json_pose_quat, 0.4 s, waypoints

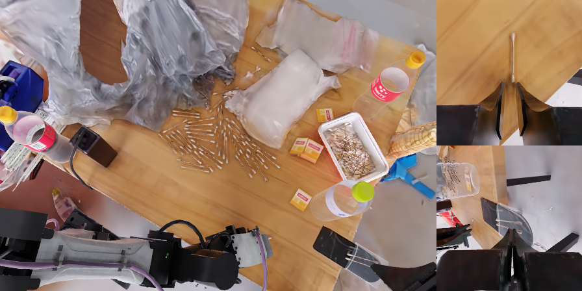R 290 -325 22, 43 71 -56, -3 -61 -79, 0. L 171 -39 19, 57 -51 -64, -67 -74 -1, 16. Camera 139 0 758, 27 16 -95, 52 -85 0
{"right": {"position": [0.290, -0.325, 0.022], "rotation": [0.429, -0.876, 0.110, -0.192], "gripper": 0.000}, "left": {"position": [0.171, -0.039, 0.019], "rotation": [0.147, 0.845, -0.327, 0.396], "gripper": 0.016}}

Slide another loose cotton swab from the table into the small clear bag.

{"right": {"position": [0.289, -0.328, 0.017], "rotation": [0.415, -0.885, 0.101, -0.188]}, "left": {"position": [0.173, -0.044, 0.016], "rotation": [0.151, 0.842, -0.325, 0.404], "gripper": 0.017}}
